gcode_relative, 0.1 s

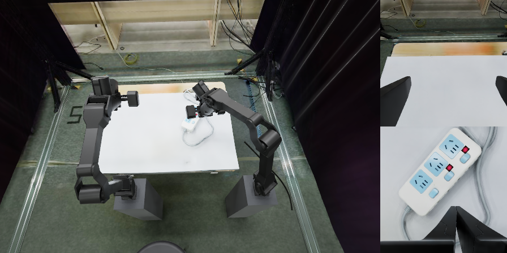R 355 -48 127, 31 17 -93, 20 -97 -12, 0. L 353 314 297, 78 1 -63, 1 -100 -1, 86. Camera -196 16 982, 49 0 -87, -3 -100 -1

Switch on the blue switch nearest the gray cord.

T1 G91 G1 X-1.3 Y7.4 Z-7.4 A0.4 B1.3 C0.4 S0.0
